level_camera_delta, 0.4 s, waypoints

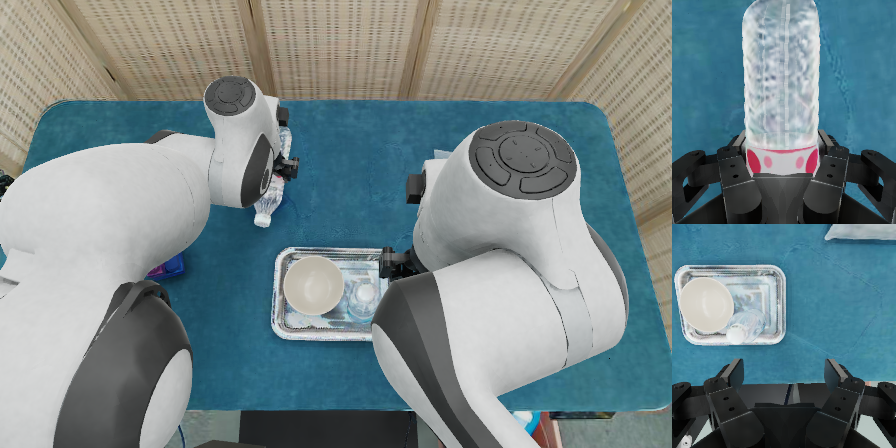R 124 573 145, 0 100 0, 100 0 -3, 72. L -139 790 420, 2 99 15, 99 0 -12, 56. Camera 867, 0 93 36, 100 0 0

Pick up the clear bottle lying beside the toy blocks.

R500500500500500500499 L537482479468469474460
